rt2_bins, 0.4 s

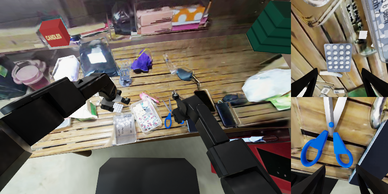R 471 -169 47, 1 2 -100, 42 -91 -1, 54. L 553 198 39, 0 -1 -100, -96 27 0, 79. Base. Camera 219 21 700, 51 0 -86, 1 -100 1

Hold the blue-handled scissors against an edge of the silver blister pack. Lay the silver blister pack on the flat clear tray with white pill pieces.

0 127 126 117 127 129 128 114 128 127 119 129 129 129 52 128 128 128
